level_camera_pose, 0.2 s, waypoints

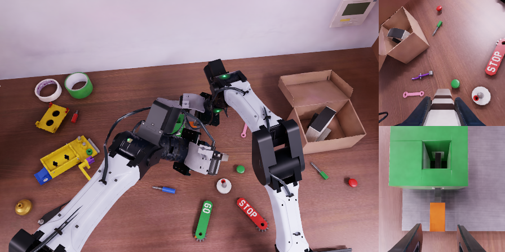R 9 848 471, -47 88 2, 4 0 100, 31. L 46 672 268, 81 58 6, -26 45 -85, 20. Camera 919, -2 88 47, 100 2 0
R502712368453588502504500600031 L512668317581558506474545415020

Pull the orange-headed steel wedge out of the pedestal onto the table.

R500715367452588501503501600031 L512668317581558506474545415000
